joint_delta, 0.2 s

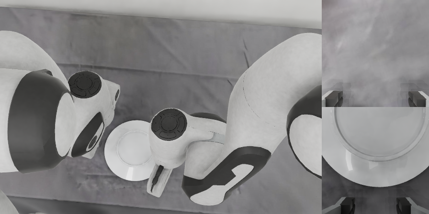R joints 3 27 28 -148 -54 164 61, 297 12 23, -2 -2 -100, 91 -42 -1, 48. L joints -5 23 1 -152 21 176 -50, 402 197 22, 3 2 -100, 94 -33 2, 78. Camera 60 38 951, 40 0 -92, -1 -100 0

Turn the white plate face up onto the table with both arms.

R520519480514481508523500 L493531506522500508497501
